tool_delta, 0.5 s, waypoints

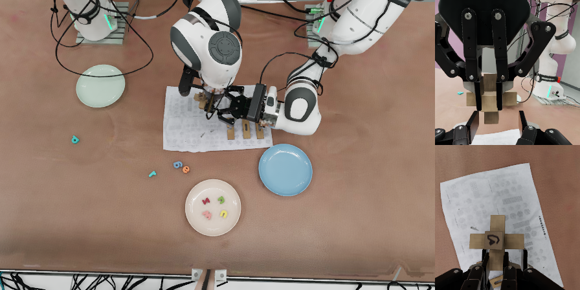R -18 831 432, -10 98 17, 26 -14 95, 20. L -16 861 446, -96 4 29, 28 -13 95, 57. Camera 1043, 0 95 31, 100 0 0

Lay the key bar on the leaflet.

R500499501501500500480 L497490519499501499501
